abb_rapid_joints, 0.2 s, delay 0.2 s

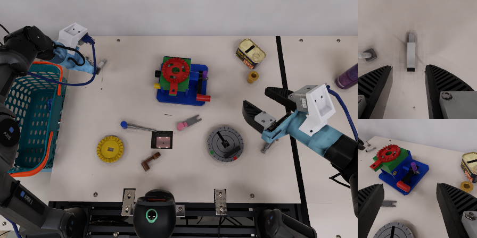R joints -28 65 -33 75 58 -96, 308 -218 195, 70 56 -44, 53 -82 -19, 68. L joints 6 120 -93 -17 52 45, 488 286 47, 30 -18 -94, -51 -86 0, 40. Camera 109 -27 685, 29 1 -96, 1 -100 -1
T_ROB_R: MoveAbsJ [-28.0,65.5,-33.1,75.5,57.7,-95.6], vmax, fine, tool0;
T_ROB_R: g_MoveTo 68.1;
T_ROB_L: MoveAbsJ [5.8,120.1,-93.4,-16.5,51.8,45.3], vmax, fine, tool0;
T_ROB_L: g_MoveTo 40.4;

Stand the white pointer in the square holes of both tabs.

T_ROB_R: g_MoveTo 69.1;
T_ROB_L: MoveAbsJ [4.7,123.3,-92.1,-18.2,48.8,46.6], vmax, fine, tool0;
T_ROB_L: g_MoveTo 40.8;
